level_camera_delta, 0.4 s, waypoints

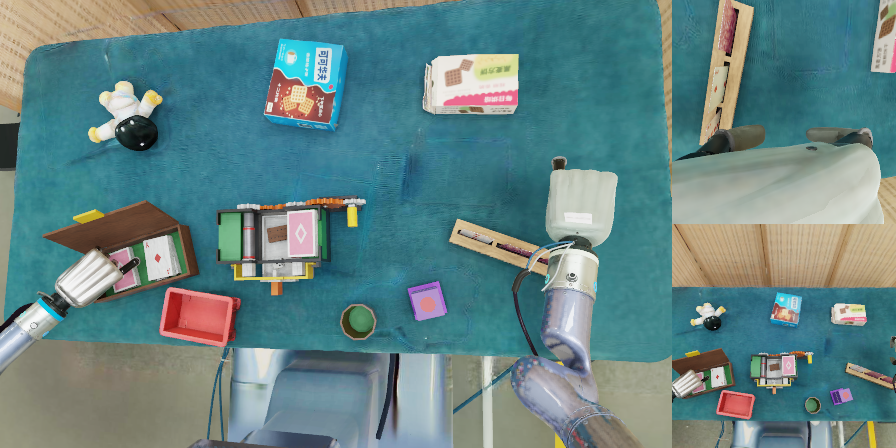R 208 748 109, -6 99 15, 10 -14 98, 39, tips -6 95 117, -20 136 140, -25 92 89, -46 87 89, -60 89 72. L -649 878 -3, 7 99 -9, 81 0 59, 60, tips 30 88 123, 48 146 135, 43 85 81, 56 87 66, 71 88 55. Camera 906, -19 98 10, 98 19 0

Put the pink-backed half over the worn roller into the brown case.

R500500500500500500507i500500500 L500504499500500500518t501498502i499505500
